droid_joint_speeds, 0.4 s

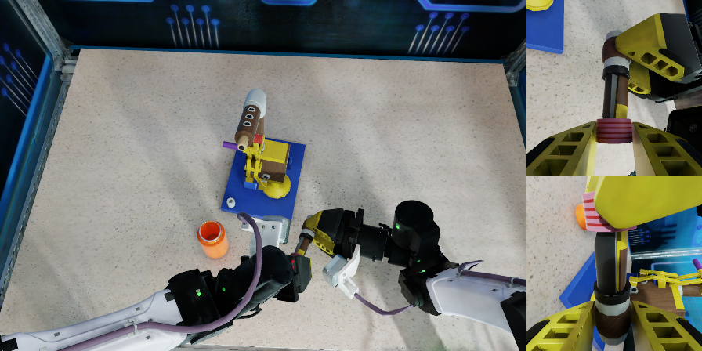R joints 24 93 22 49 -47 -97, 270 -54 102, 28 93 -25, 24 18 95, 28. L joints -61 80 42 -4 -7 -57, 201 -21 114, 46 -58 -67, -18 -81 56, 26. Camera 34 34 826, 43 1 -90, 4 -100 1

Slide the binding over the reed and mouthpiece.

[0.00, 0.00, 0.00, 0.00, 0.00, 0.00, 1.00, 0.01, 0.01, 0.00, 0.02, 0.00, -0.01, 1.00]
